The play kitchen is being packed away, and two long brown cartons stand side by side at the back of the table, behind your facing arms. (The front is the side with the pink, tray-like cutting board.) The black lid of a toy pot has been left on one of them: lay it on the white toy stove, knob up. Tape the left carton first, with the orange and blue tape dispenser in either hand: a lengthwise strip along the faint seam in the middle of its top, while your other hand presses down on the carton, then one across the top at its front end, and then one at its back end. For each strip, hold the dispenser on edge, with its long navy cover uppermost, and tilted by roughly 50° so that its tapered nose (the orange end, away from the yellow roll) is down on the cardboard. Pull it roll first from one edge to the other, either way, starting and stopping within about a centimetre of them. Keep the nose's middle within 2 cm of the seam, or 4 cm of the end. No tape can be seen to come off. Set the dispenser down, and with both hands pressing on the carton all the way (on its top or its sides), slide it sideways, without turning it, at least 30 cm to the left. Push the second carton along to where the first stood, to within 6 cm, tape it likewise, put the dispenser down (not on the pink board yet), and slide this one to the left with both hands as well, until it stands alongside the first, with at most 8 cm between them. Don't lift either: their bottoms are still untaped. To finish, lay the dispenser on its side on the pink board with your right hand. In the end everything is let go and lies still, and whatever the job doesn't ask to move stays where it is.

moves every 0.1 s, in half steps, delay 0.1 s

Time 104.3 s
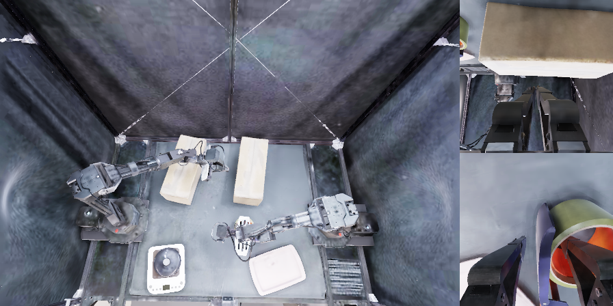C565 R519782276497600503512498599039 L502742343586551496506499600000

R510514502
R505508502
R503504501
hold
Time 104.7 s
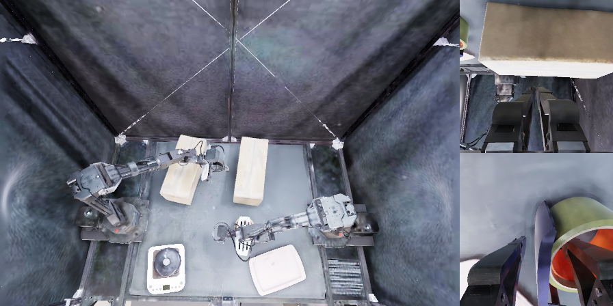C565 R520784276499600503511497599039 L502742343586551496506499600000

hold
hold
R499500498500500500461
R502502499500500500461
R499498498500500500476
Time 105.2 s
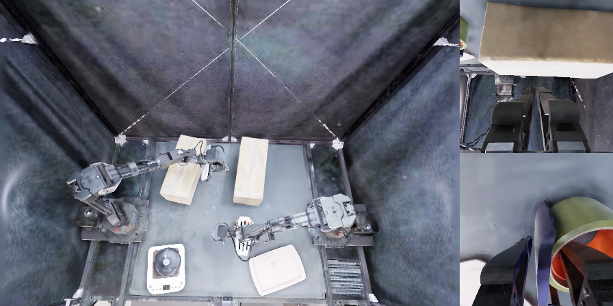C565 R520784276499600503511497599015 L502742343586551496506499600000

R500498500500500500486
R500498500501500502486
R500500500500500500486
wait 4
R500470500
R501440502
R496424500
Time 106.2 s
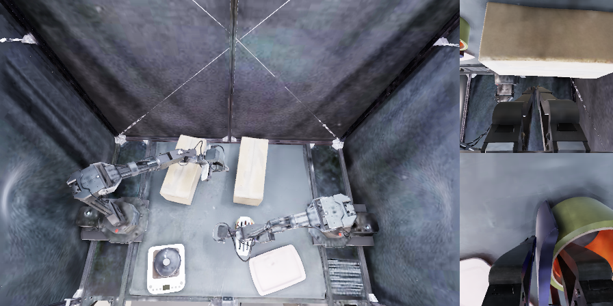C565 R522782276502600504511496599015 L502742343586551496506499600000

R487410500498502522490
R485406506499504537490
R488412511498508547490
R491426514499510548490
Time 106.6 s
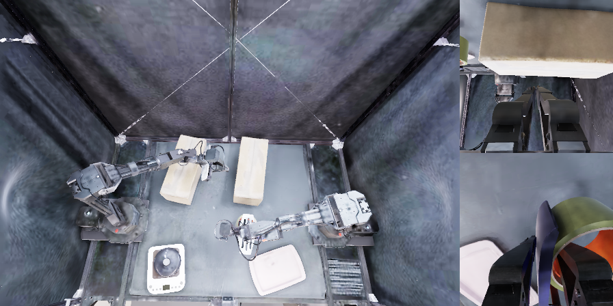C565 R521770277490599503513498599015 L502742343586551496506499600000

R494436519499510548490
R493436522497510549490
R494436526496510548490
R495440530496510548490
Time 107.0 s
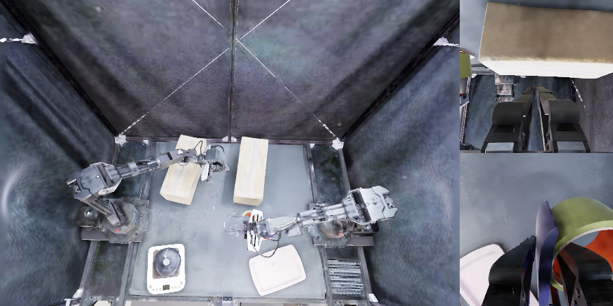C565 R520759279460592503518505598015 L502742343586551496506499600000

R497440536494512548490
R495440537494512548490
R496444539492512545490 L529508498500506500500
R497448538493512542490 L558514498500512500500
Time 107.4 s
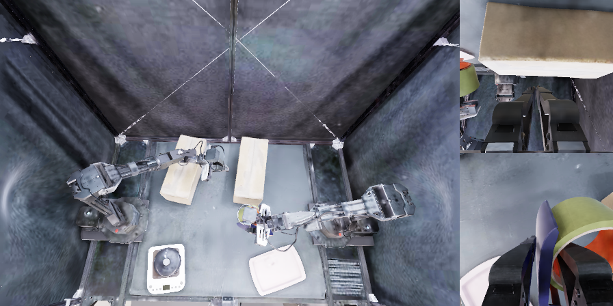C565 R520751284437578503522514597015 L503742343586551496506499600000

R497460529496508531490 L560516497500512500500
R497460529496508531490 L563524491500516500500
R498456535494510535490 L570532492500518500500
R496462531495508530490 L559530491502514499500
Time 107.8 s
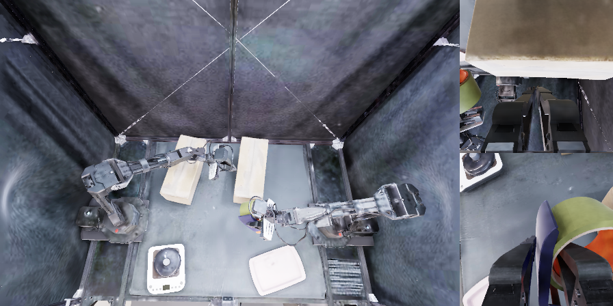C565 R521744289423564504524522595015 L513746344585551489513500599000

R497458536495508532490 L534532491502508499500
R500454538493508538490 L516534492
R502444551491512543490 L509536495
R502442555491514546490 L505534493
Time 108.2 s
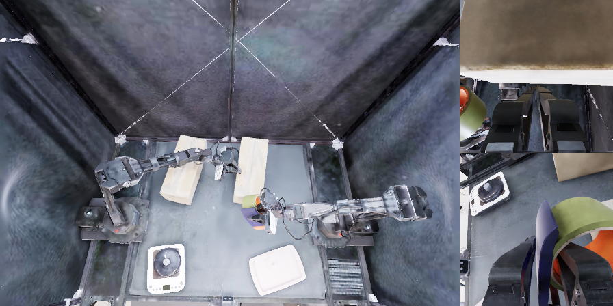C565 R521737295412547506522530593015 L517751344585550487516498599000

R503444557490514544490 L502534492
R504444562490512544490 L502534490
R505444568491512546490 L502530490
R506446571492510545490 L501526493
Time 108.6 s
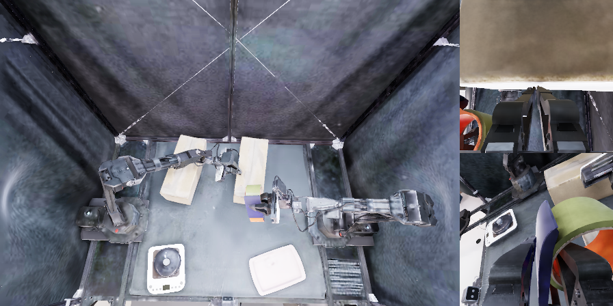C565 R522728305403523511520542588015 L517754344586550487516498599000

R504464546495506528490 L502520490
R502474551494506526490 L500520491
R503478560490506528490 L499520489
R504478563491508525490 L497520490
